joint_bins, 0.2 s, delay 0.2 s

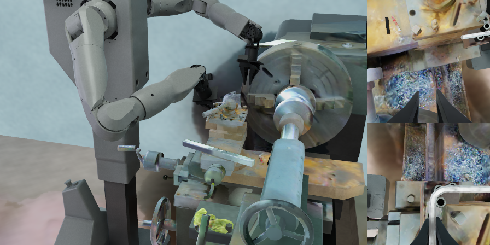R joints -37 -45 59 121 -5 -49 47, 442 8 1147, 16 55 -82, 98 2 20, 8. L joints 83 54 -92 -100 27 27 62, 575 125 1227, -1 -43 -90, -98 18 -7, 19. Torso joints -75. Base. Camera 827 -1748 1896, -25 87 -42, 96 28 0

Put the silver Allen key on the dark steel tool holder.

127 128 128 128 128 128 128 0 128 128 128 128 128 128 128 57 128 128 128 128
